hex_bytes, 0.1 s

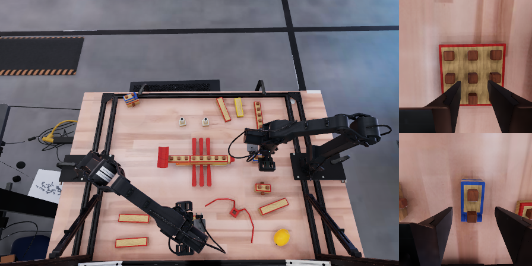R 270 963 339, 1 100 0, 5 0 100, 49. L -42 971 47, 18 98 1, 5 0 -100, 32. Camera 1024, 0 91 42, 100 0 0

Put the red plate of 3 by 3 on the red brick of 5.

8008008008008008006248017FC81B8008008009CE
